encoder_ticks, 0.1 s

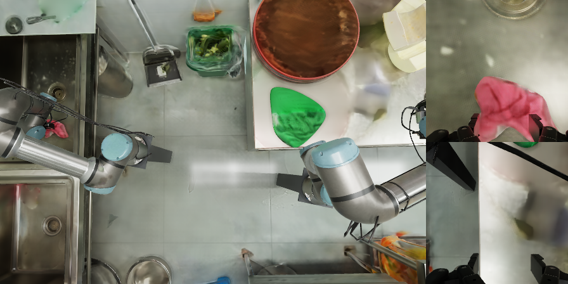R joints 33 -101 116 -104 -90 21, 327 -706 224, 0 0 -100, 98 21 0, 70. L joints 164 -41 112 -161 -90 -118, 24 1017 -184, 0 0 -100, 20 -98 0, 66. Camera 6 3 1378, 8 5 -100, 20 -98 -4
2429,896,3367,860,1023,2292,70,3915,1582,3317,221,1023,709,66

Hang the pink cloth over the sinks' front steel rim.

2429,896,3367,860,1023,2292,70,3915,1589,3315,216,1023,709,65
